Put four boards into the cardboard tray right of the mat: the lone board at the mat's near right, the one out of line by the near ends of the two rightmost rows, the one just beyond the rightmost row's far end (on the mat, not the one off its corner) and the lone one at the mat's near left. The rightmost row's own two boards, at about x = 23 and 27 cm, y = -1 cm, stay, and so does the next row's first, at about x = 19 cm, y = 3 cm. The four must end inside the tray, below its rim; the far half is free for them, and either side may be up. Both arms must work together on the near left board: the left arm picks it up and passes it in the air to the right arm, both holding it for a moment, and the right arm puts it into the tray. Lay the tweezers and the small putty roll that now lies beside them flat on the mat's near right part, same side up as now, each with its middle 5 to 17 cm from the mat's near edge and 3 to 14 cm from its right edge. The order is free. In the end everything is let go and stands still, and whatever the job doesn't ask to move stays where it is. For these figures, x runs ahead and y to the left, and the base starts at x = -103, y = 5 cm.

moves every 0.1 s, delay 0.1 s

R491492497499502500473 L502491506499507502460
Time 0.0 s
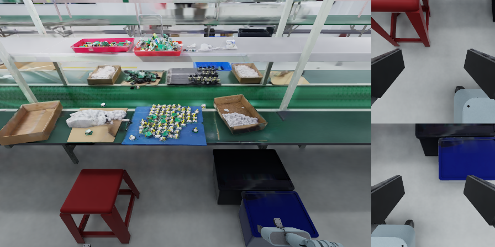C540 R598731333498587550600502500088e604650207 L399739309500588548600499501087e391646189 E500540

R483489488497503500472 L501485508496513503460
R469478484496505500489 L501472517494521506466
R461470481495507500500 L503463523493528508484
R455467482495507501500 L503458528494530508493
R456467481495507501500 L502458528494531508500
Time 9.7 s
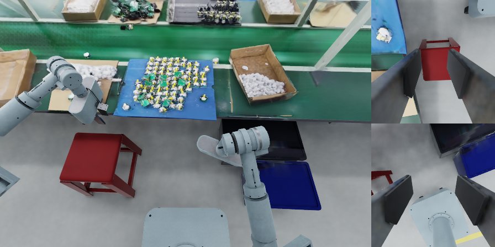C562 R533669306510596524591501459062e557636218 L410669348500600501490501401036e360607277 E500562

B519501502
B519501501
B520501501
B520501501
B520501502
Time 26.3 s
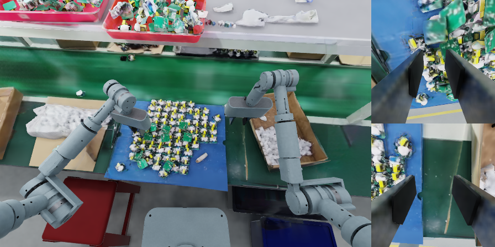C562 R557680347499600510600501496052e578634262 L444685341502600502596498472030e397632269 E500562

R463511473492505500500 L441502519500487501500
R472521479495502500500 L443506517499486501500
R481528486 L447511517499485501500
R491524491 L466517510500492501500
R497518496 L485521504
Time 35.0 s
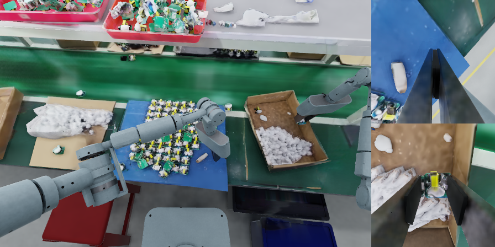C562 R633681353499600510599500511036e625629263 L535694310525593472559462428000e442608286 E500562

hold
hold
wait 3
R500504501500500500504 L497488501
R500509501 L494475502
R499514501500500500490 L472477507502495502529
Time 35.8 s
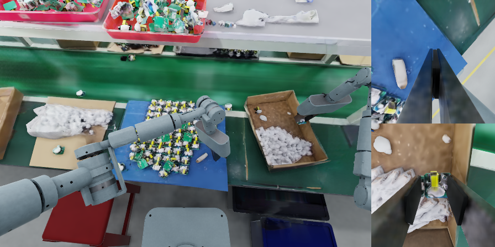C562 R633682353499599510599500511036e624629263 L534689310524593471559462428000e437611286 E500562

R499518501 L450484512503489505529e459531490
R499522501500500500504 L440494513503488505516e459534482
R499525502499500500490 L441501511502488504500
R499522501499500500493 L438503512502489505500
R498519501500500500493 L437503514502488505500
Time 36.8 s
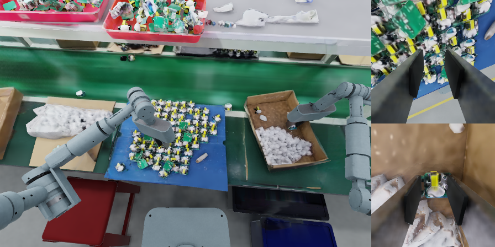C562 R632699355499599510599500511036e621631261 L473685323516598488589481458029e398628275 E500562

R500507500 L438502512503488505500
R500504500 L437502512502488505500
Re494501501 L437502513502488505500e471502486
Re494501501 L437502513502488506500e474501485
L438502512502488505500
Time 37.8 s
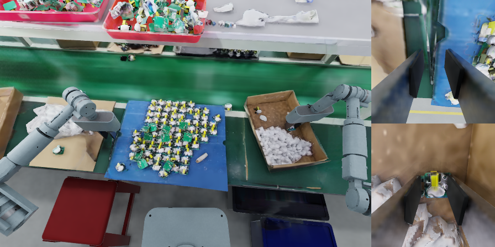C562 R632702355499600510599500511036e620632261 L412692337500600501600500497029e367628263 E500562

R499500500500500500517 L498503499
R499500500500500500505
hold
hold
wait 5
L497505510500501500480
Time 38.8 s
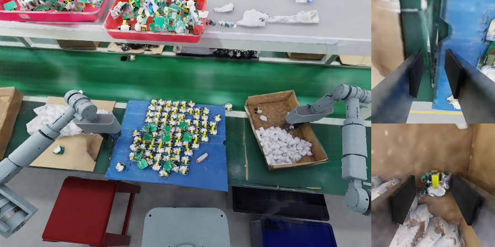C562 R632702355499600510599500511053e619632261 L412694336500600500600500497029e367628263 E500562

L495509520500502500480
L495511524500503501494
L495512524500503501500
L496513514
L499514505
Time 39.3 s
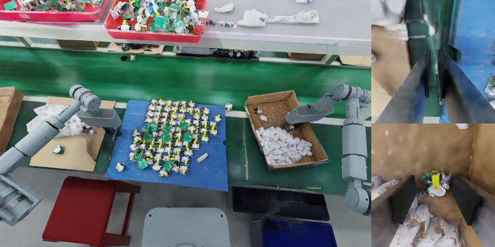C562 R632702355499600510599500511053e619632261 L409700347499600501600501492009e369625268 E500562

L500509501
L500502500
hold
hold
L500503499
L501505499
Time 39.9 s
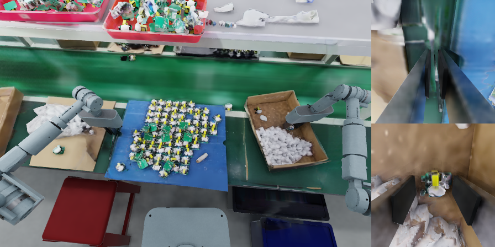C562 R632702355499600510599500511053e619632261 L409703347500600500600500493009e370625269 E500562

L501507499
L500508499
L500505500
hold
hold
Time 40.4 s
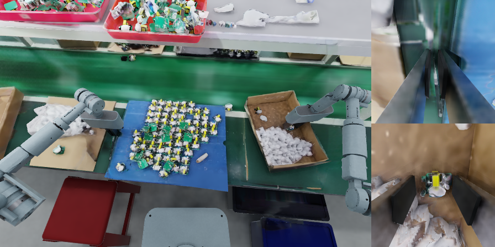C562 R632702355499600510599500511053e619632262 L410705347500600500600500492009e371626269 E500562

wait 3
L497501499
L495501499
L492501500
L489501501
L489501500
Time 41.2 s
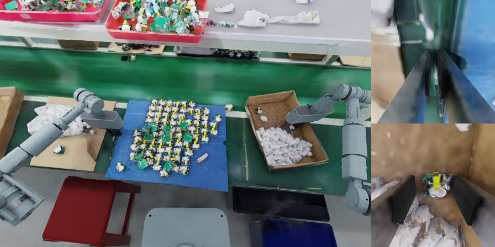C562 R632702355499600510599500511053e620632261 L410705348501600500600499492008e370626269 E500562

L480501500e490499496
L490500500
L496501500
L499494498500500499521
L500487497500500500521
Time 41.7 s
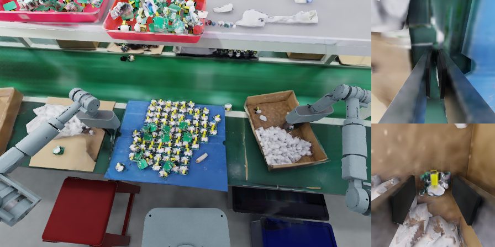C562 R632702355499600510599500511053e619632262 L405705348500600501600500492015e368625268 E500562

L503481493500490500505
L505477488500480500500
L506483485500488500500
L507489485
L504496491
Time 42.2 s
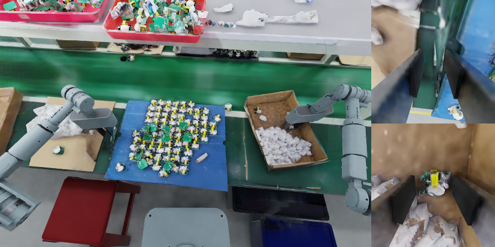C562 R632702355499600510599500511053e619632262 L407695342500600500600500509029e367627265 E500562

L501500498
hold
hold
L500505505500504500500
L501509511500509500500
L501510512500509500500
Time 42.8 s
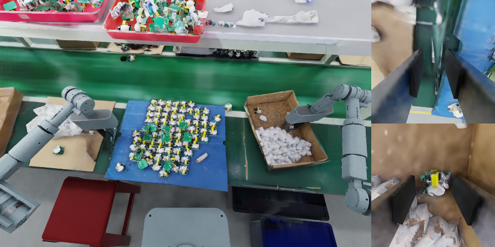C562 R632702355499600510599500511053e619632262 L407696342500600501600500505029e368627264 E500562

L500511511500508500500
L500512505500505500500
L500512502
L500507500
hold
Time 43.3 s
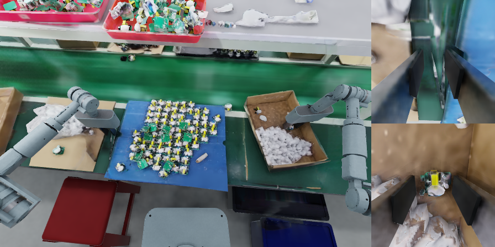C562 R632702355499600510599500511053e619632262 L407702346500600501600500495029e368626267 E500562

hold
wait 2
L502501501
L505502502
L503504500
L501504500
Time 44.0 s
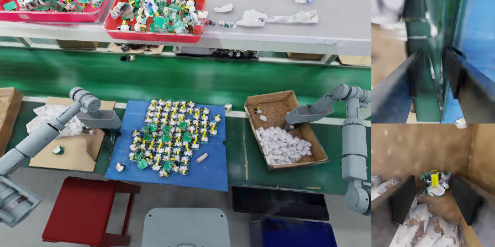C562 R632702355499600510599500511053e619632262 L408703346500600501600500495029e369626267 E500562

L500503500
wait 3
L499502499
L498504498
L498505498
L499506499
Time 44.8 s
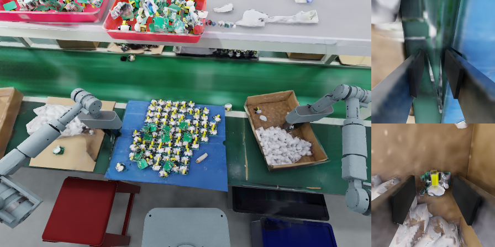C562 R632702355499600510599500511053e619632262 L408704346500600501600500495029e369626267 E500562

L498504500
L496501500
L494500500
L493501500
L495501500
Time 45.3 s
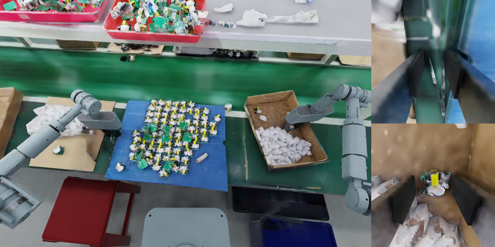C562 R632702355499600510599500511053e619632262 L406705347500600501600500495029e369626267 E500562

L497500500
L498500500
hold
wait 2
L500500497499498500500
L500500495
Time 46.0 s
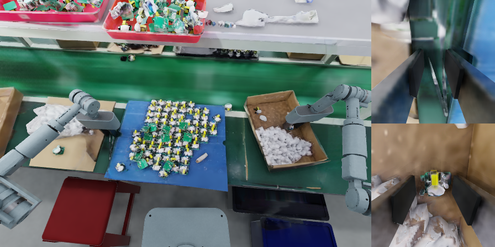C562 R632702355499600510599500511053e619632262 L405705346500600501600500496029e368626266 E500562

L501500490500497500500
L501500486500495500500
L501501485500494500500
L501502485500495500500
L501503489
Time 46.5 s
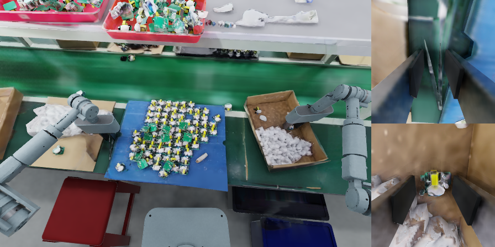C562 R632702355499600510599500511053e619632262 L407705340501600500600499504029e367629262 E500562

L500503494500498500500
L500501498
hold
hold
hold
L500501499500500500471
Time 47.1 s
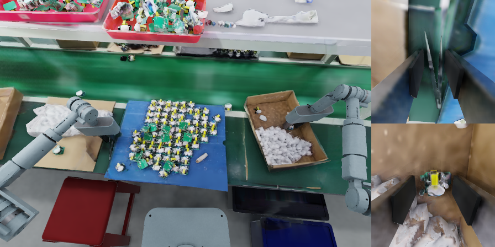C562 R632702355499600510599500511053e619632262 L407705339500600501600500506029e367630260 E500562

L500501499500500500471
L500501500500500500488
L500501500500500500493
L500501499500500500493
L500500500500500500493
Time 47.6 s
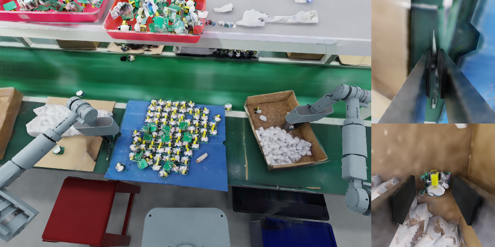C562 R632702355499600510599500511053e619632262 L406705339500600501600500506008e367629260 E500562

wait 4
L500487499
L500473499
L505457500
L511444499
L534460494500507499493
L553480488500514498493
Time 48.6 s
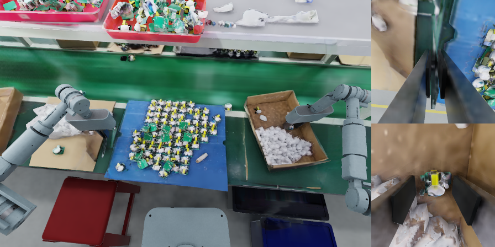C562 R632702355499600510599500511053e619632262 L410687337500600500600500505008e367628263 E500562

L561492484500514498493
L562498484500513498493e536510507
L562500483499513498493e538509506
L563500483499513498493
L563500483499514498493
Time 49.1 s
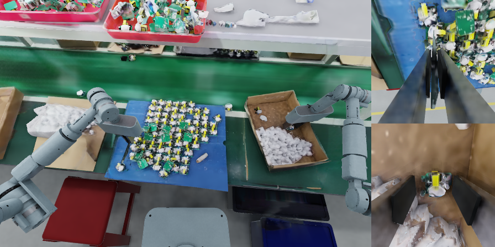C562 R632702355499600510599500511053e619632261 L442683328503600499598497480008e383631268 E500562

L563500483499513498493
L562500484500513499493
L563500483500514498493
L562499483499513498493e550502499
L562499483499513499493e553500496
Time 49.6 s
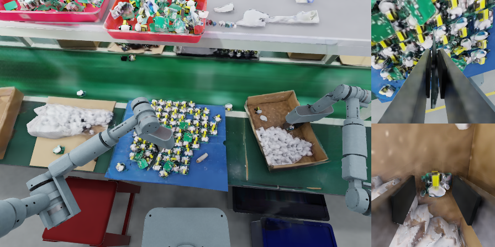C562 R632702355499600510599500511053e619632261 L476684318505600496589494455008e404630272 E500562

L564500482499513498493
L563500483500513498493
L563499483500513498493
L562499483499513498493
L557507484499513499493e547487494
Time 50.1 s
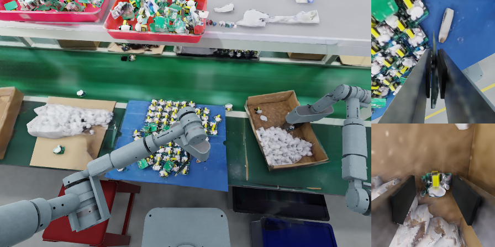C562 R632702355499600510599500511053e620632261 L512684308507600494574491433008e430626273 E500562

L553516485500512499493e541483499
L533522489500506499493
L510524497
L501515499
L500503500
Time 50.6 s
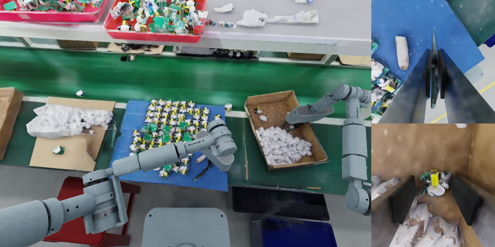C562 R632702355499600510599500511053e619632261 L528694304508599493566490426008e443621273 E500562

hold
hold
L500508501
L501516503
L500517502
L499515501
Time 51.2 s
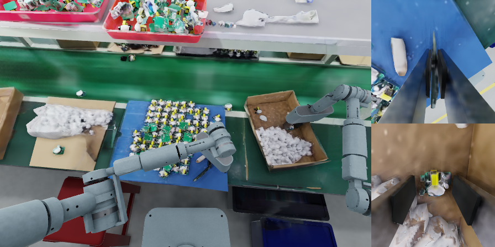C562 R632702355499600510599500511053e619632261 L528699305508599493566490426008e443621273 E500562

L500508500500500500524
L500502500500500500524
L500500500500500500512
hold
hold
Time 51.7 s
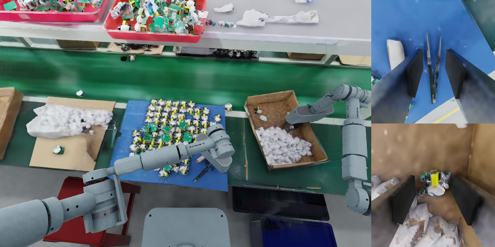C562 R632702355499600510599500511053e620632262 L528701305508599493566490426031e443621273 E500562

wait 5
R500488500 L500487500
R501475500 L500474500
R498459501 L486464500500501500528
R493446502 L472457500500501501528
R473458506502502500500 L455476501501501501512e469520491
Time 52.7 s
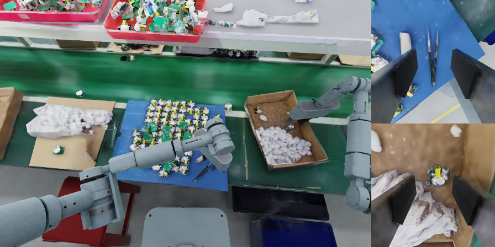C562 R630689354498600509599501511053e619631263 L524688304507600493565490425054e438622274 E500562

R454475509504505500500 L443494500502502500500e459529482
R441489508504505500500 L439502496501502500500
R438499508504505500500 L438503498501502501500
R438502507503505500500 L437504499501502502500e457520479
R438502507503505500500 L437503499501502502500e461520474
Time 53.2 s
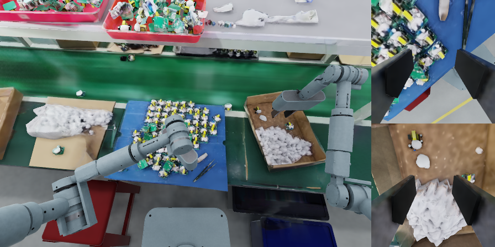C562 R605679358500599515600500501053e606632265 L493684304505600495562493422060e416632269 E500562

R437502508503505500500 L438503497501501501500
R438501507503505500500 L437503498501502501500
R438501507503504500500 L437503498501502501500e456509476
R437502507503505501500e455496498 L437503499502501501500e458508473
R438502506504505501500e456495498 L438503497501501501500
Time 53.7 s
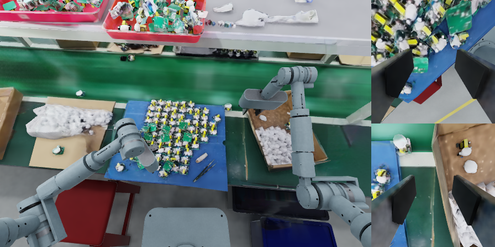C562 R569680363503598522599500489053e584632265 L456685304503600498559497419060e389638256 E500562

R437503506504505500500 L437503498501502502500
R445516506503504500500 L439506498501502502500
R452528504502503500500 L441509498501502502500
R473528501 L460515498
R491525499 L479520498e486500483
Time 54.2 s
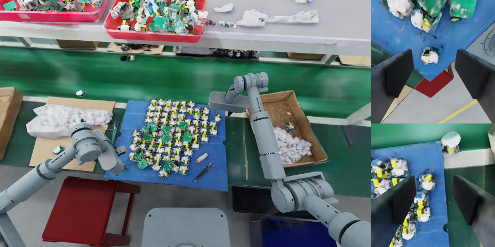C562 R544688366504596526598501482053e568630264 L428688303500600500556500417060e368636247 E500562

R498514499 L492512499e497502489
R500504499 L498503499
hold
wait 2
R500505501500505500505 L503506502
R499510502500509500505 L505512504
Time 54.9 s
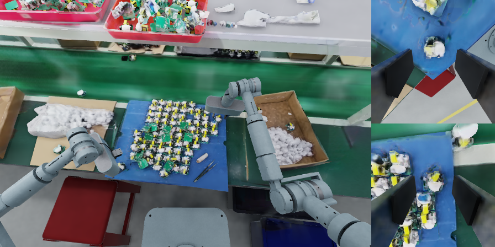C562 R543694366504596526598501480054e567630263 L425693303500600500556500417060e365636244 E500562

R499512501499506500500 L504514502500499500500
R499513500 L502513501
R500513500 L500512500
R500512499 L499511500
R500507499500501500471e506502500 L500506499500500500468
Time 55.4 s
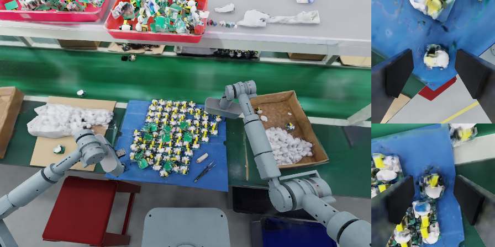C562 R543700367506596525596501473057e567629264 L426700304500600500557500418060e366637243 E500562

R500502500500501500471e506502501 L500502499500500500468
R501500500500500500488 L500500500500500500485
R501500500500500500493 L500500500500500500492
R500501500500500500493 L500500500500500500493
R500500500500500500493 L500500500500500500493
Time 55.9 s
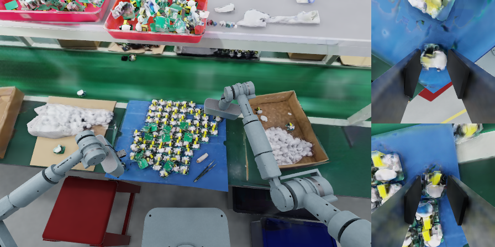C562 R542701367506596525596501472036e567629265 L426700304500600500557500418036e366637243 E500562

hold
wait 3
R500492500 L501487502
R500483500 L502474504
R502471501 L516464513502502493490
R505462502 L531458519504505487490
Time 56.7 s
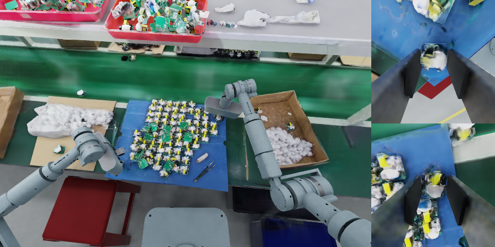C562 R543696366507597525596501472036e568629265 L428693305501600501556500417036e367636245 E500562

R516462505501498500490 L543468523505507482490
R526465507502496500490 L553480526506508477490
R538478510503494500490 L554484525506507477490
R544489511503492499490 L554485524506507477490
R548497510503493499490 L555485522506508476490
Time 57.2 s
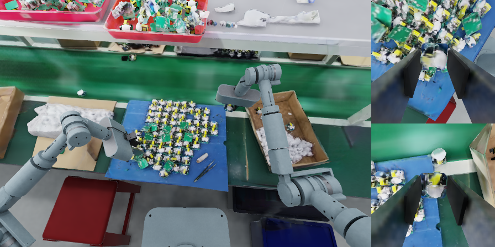C562 R558679370504596529598501482036e576630267 L457678319544589508539489409036e372637248 E500562

R548501510503493499490 L555484521506508477490
R549503510502493499490 L556484518506508477490
R548502511502494499490 L558483516506508475490
R548502510503494499490 L558483513506508474490
R548502510503493499490 L558483510506509474490
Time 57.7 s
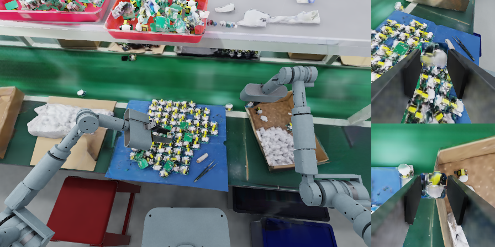C562 R583680376501594534600500496036e592632267 L489669328582557506516488402036e383639250 E500562

R549503509502493499490 L558482507506509474490
R548502509502493499490e523498500 L559481505506509474490
R544502509502494499490e519497501 L559481505505509475490
R539502508502495500490 L558481506505508475490
R529501506501496500490 L543485505504506481490
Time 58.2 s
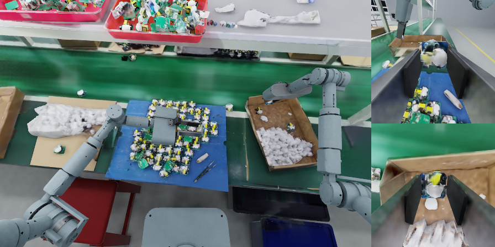C562 R604680381498592538600499509036e604632266 L518660331599516495496496400036e401640255 E500562

R521501504501498499490 L530489504502504487490
R511500502 L515493503501502494490
R503500500 L504497502e500498505
hold
hold
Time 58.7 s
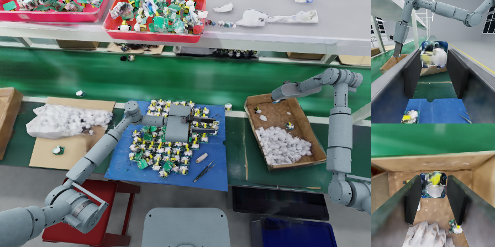C562 R612681382498592540599497511036e609631267 L529656332599500490490500401036e414635263 E500562

hold
hold
R500510499498500500490
R500521498495500501490
R500531498493500501490
R500537498492500501490
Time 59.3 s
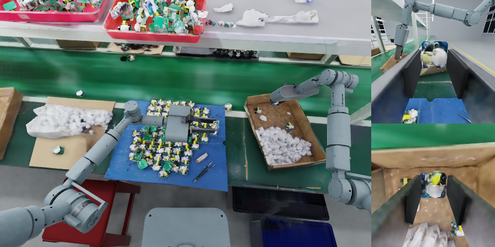C562 R613687382497594535599499511036e609630268 L529656332599500490490500401036e414635263 E500562

R499531497494499501490
R500520499496500500490
R500516500
R499514500498500500504
R499507500499500500518
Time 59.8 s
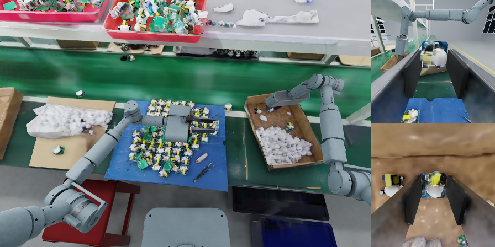C562 R613701381497596526599501511036e608627273 L529656332599500490490500401036e414635263 E500562

R500501501500500500517
R500500500500500500505
hold
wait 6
R500487500502500500500
R500473500505500500500
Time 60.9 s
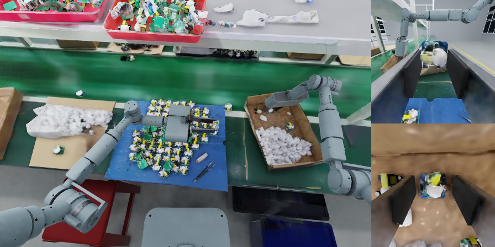C562 R613701381497596527599500511053e608627272 L529656332599500490490500401036e414635263 E500562

R497456499508500499500
R494444496511500499500
R480455485505499512508
R467469475497498525508
R460477470495498530500
